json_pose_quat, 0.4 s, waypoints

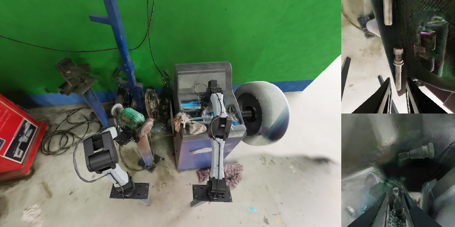R 608 -246 894, 46 8 -88, -62 -69 -39, 20. L 317 291 822, 36 -25 -90, 68 -59 44, 22. Camera -120 -1 1676, 62 1 -79, 3 -100 0
{"right": {"position": [0.608, -0.246, 0.894], "rotation": [0.130, -0.896, 0.373, -0.203], "gripper": 0.020}, "left": {"position": [0.317, 0.291, 0.822], "rotation": [0.197, 0.883, 0.410, 0.114], "gripper": 0.022}}

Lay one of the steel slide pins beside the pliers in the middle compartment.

{"right": {"position": [0.612, -0.236, 0.872], "rotation": [0.132, -0.895, 0.373, -0.204], "gripper": 0.019}, "left": {"position": [0.322, 0.286, 0.808], "rotation": [0.197, 0.885, 0.407, 0.115], "gripper": 0.021}}
